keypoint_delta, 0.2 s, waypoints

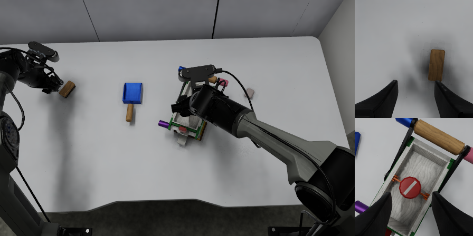R 46 707 355, -9 87 49, 98 1 17, 50. L -413 780 459, 2 96 29, 91 11 -41, 49. Camera 853, -1 92 40, 100 1 0

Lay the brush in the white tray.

R501500500494500498502501501 L514506506519497485513505496
